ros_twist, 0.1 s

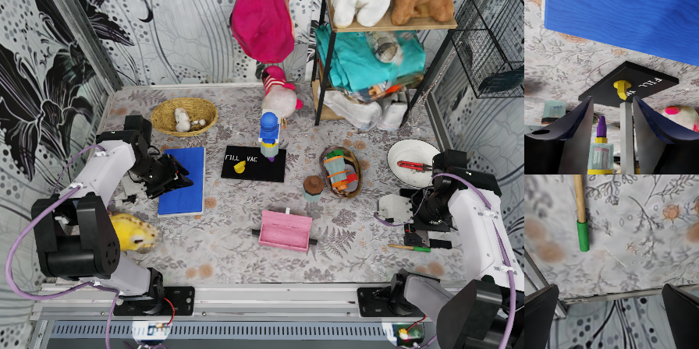R 162 -382 100, 6 0 -100, 99 -10 6, 90. L 305 247 102, 11 -25 -96, 90 44 -1, 34. Camera -117 6 852, 50 3 -86, 1 -100 -3

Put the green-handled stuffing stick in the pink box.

right_twist: {linear: {x: -0.006, y: 0.012, z: -0.079}, angular: {x: 0.04, y: 0.07, z: 0.04}}
right_gripper: {position: 0.090}
left_twist: {linear: {x: 0.000, y: 0.000, z: 0.000}, angular: {x: 0.00, y: 0.00, z: 0.00}}
left_gripper: {position: 0.034}
